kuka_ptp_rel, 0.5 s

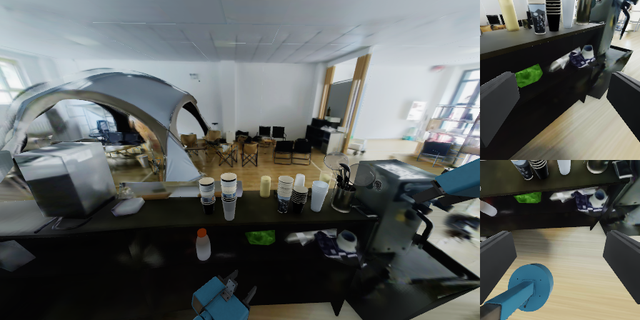R joints 87 46 82 97 -34 44 -5, 404 -536 411, 55 11 -83, 2 -99 -12, 72. L joints -72 -99 159 -120 43 47 -18, 391 -19 86, 73 -63 -26, -65 -76 0, 72. Torso joints 418. Base. Head 0 21. Camera 47 -1 662, 93 -1 -36, -1 -100 1

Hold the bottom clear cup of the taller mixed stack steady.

SET_base({forward 24.2, left 5.9, turn_left 0.72})
